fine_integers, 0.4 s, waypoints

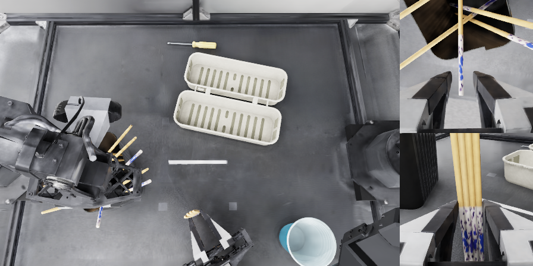R -130 -1 80, 86 51 2, 51 -86 0, 21. L -89 172 199, -10 19 -98, 3 -98 -20, 19. Camera -123 -4 691, 28 0 -96, 0 -100 0
-13015,-100,8041,-19020,-5199,-19300,2126,-8929,17215,19892,-29423,-628,1449,1928

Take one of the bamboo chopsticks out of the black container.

-11163,-1105,11401,-21362,-6360,-18261,1532,-12134,18578,14977,-29308,-475,1440,1706
